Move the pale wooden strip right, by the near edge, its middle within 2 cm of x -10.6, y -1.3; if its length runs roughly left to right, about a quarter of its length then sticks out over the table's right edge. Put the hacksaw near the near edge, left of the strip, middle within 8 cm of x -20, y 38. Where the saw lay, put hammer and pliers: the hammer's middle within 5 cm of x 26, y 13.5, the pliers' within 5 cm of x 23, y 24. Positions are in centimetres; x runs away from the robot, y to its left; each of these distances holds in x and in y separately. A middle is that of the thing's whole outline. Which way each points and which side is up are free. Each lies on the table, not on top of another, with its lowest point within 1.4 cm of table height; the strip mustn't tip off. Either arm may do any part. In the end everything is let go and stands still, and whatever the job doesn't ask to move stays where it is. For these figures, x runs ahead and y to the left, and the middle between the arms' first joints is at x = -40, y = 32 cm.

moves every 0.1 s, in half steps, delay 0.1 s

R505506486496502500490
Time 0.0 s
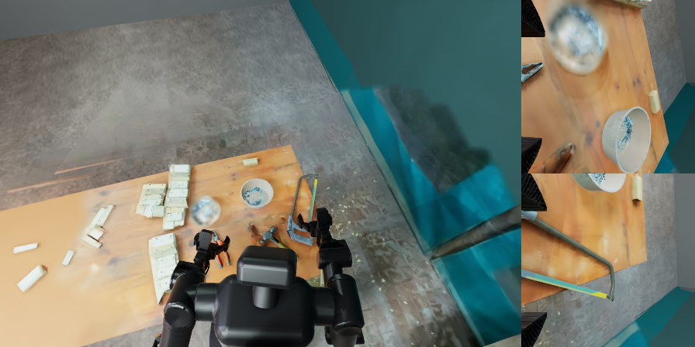C558 R567834402492557582599498511106e575796267 L453839376517560578598500479105e430786245

R512514473492504499490
R522524448486508499482
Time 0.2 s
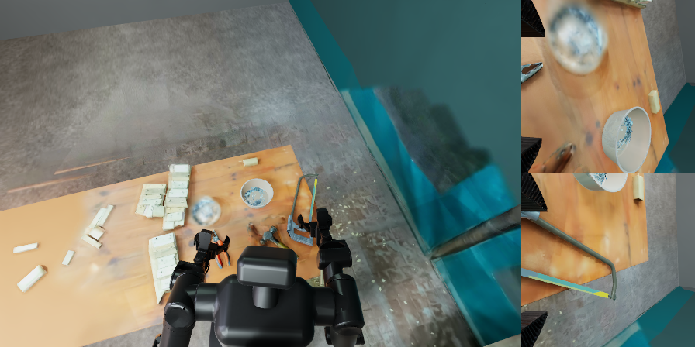C558 R567835400493558581599498511102e575796267 L453839376517560578598500479105e430786245

R530532426480512500486e521490466
R540536405474514502482e521486460
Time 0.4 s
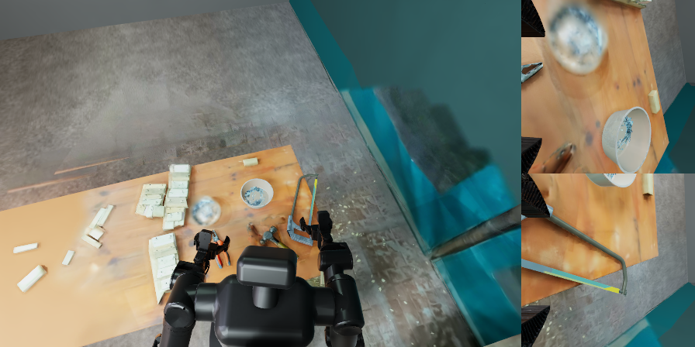C558 R569837395495563578600499507092e575796264 L453839376517560578598500479105e430786245

R553538392470516498487
R551538388468518499483
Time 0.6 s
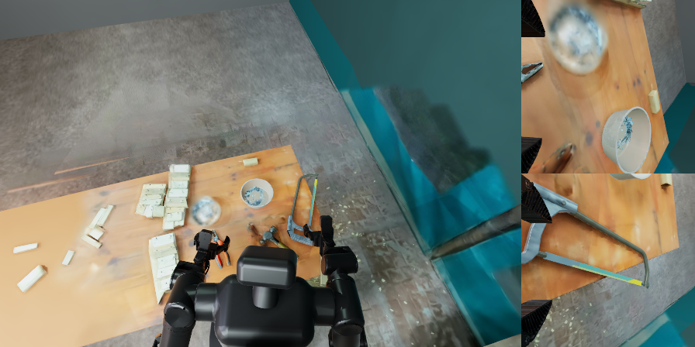C558 R574841385499570571600499503083e577794260 L453839376517560578598500479105e430786245

R545538387468516503488
R544538405474514504492e507488468
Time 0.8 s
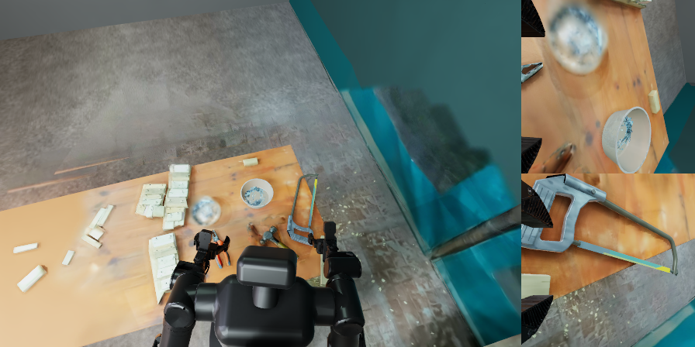C558 R578845373502578562600499497074e575794257 L453839376517560578598500479105e430786245

R539542419478514502500e512488471
R533542442484510499500
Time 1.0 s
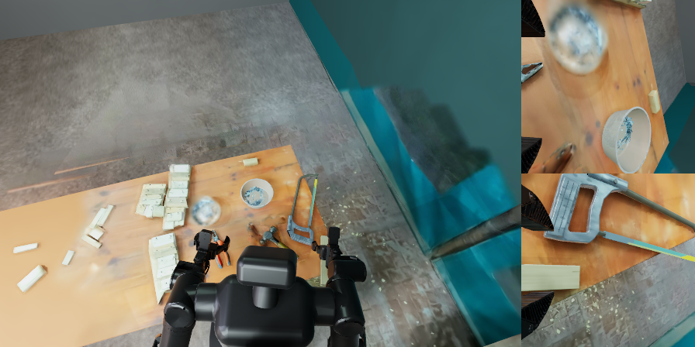C558 R581849365504583555600501492069e575793254 L453839376517560578598500479105e430786245

R519538461490506501500
R507522483
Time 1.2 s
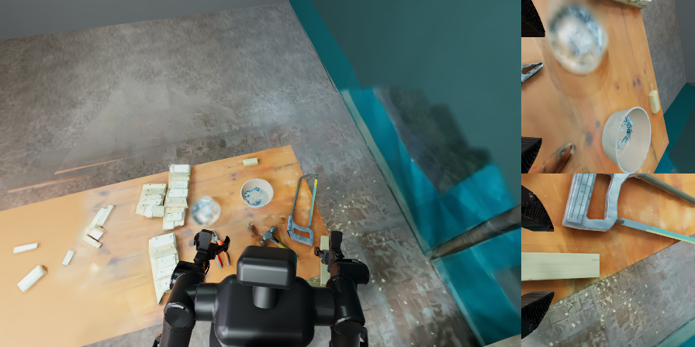C558 R584853360506586551599500489069e576792252 L453839376517560578598500479105e430786245

R505508492e510496495
R500500498e510496497
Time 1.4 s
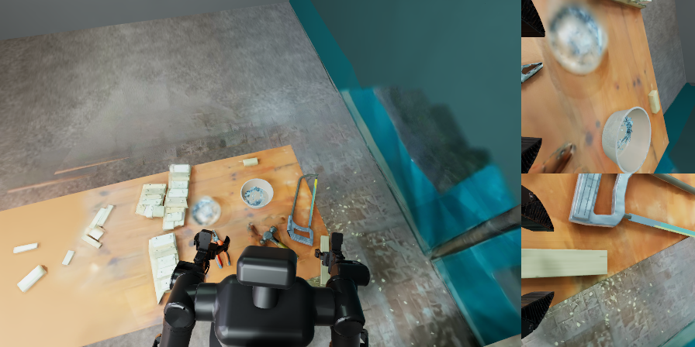C558 R584855358505587550599501488069e576792252 L453839376517560578598500479105e430786245

R506502496
R504504496
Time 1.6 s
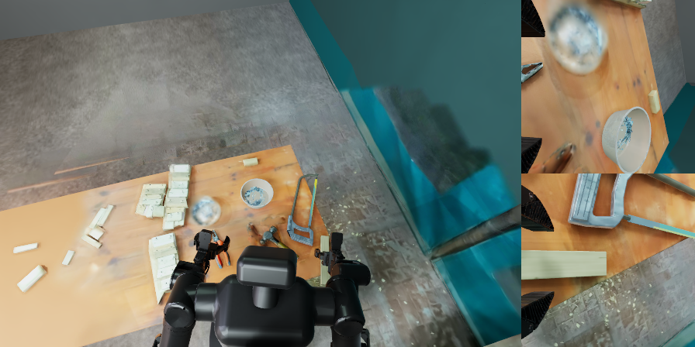C558 R584854358505586550599501488069e577792252 L453839376517560578598500479105e430786245

hold
hold
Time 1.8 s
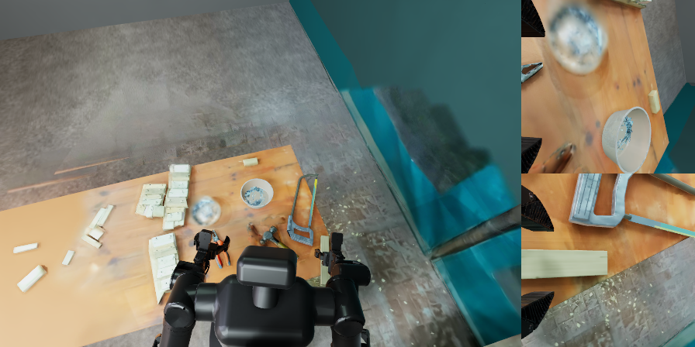C558 R585855358505587550599501488069e577792251 L453839376517560578598500479105e430786245

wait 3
R502512502
R504526506500498500500
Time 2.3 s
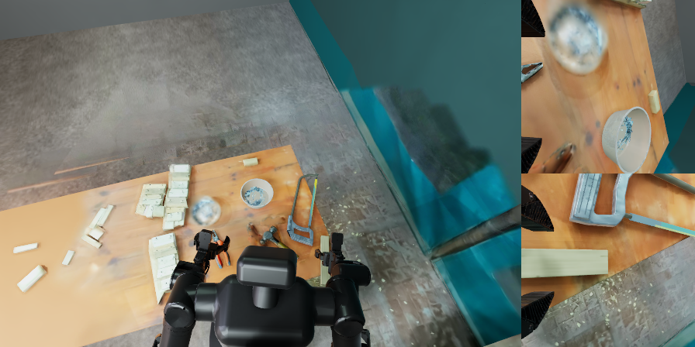C558 R585855358506586550599500488069e578791251 L453839376517560578598500479105e430786245

R500532504
R500530504e528492502
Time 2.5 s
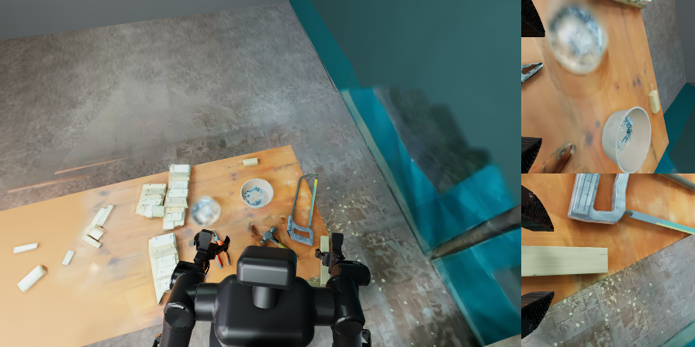C558 R586858359505586550599500489069e579791251 L453839376517560578598500479105e430786245

R498526506e530492502
R502526502
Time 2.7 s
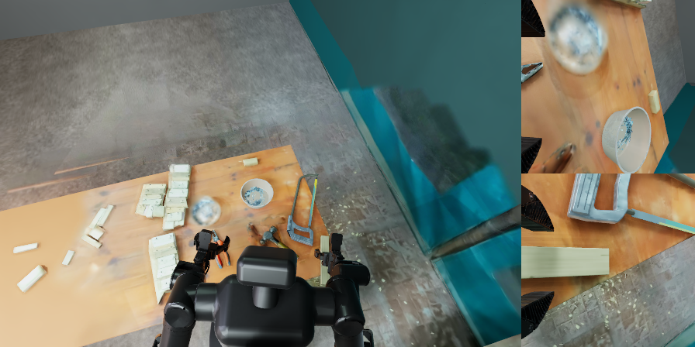C558 R586860360505586550599501489069e581791252 L453839376517560578598500479105e430786245

R496516502500498500460
R496508502500500500460
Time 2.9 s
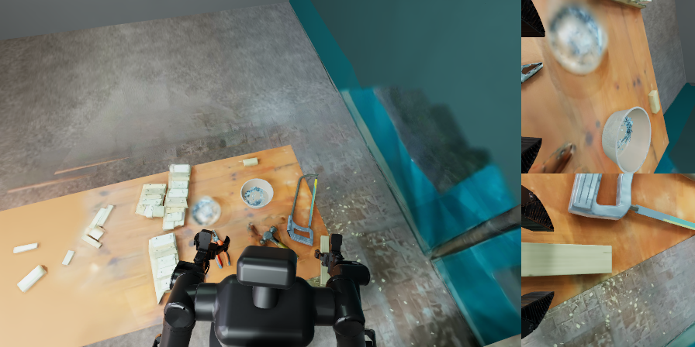C558 R586863360505587550599500489065e583790252 L453839376517560578598500479105e430786245

R496502500500500500460
R496502500500500500460e512496501
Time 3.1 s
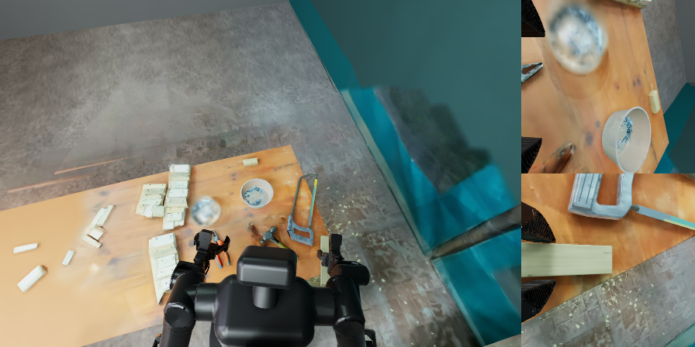C558 R586863360505586550599500489040e583790252 L453839376517560578598500479105e430786245

R496500500500500500463e512496501
R498502500500498500463
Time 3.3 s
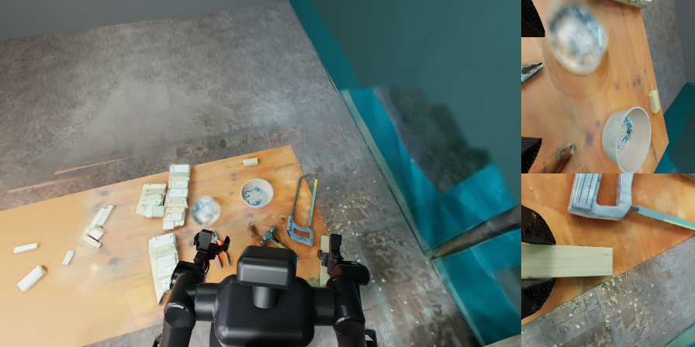C558 R586863360505586550599500489038e584790252 L453839376517560578598500479105e430786245

R498480500500500500463
R498460500
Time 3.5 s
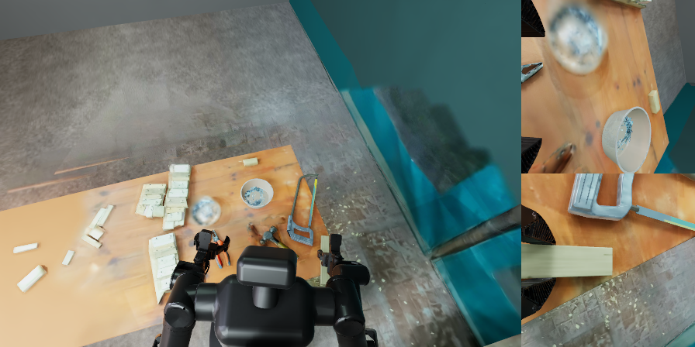C558 R586863360505587550599500489038e584790252 L453839376517560578598500479105e430786245

R500446506
R501444508
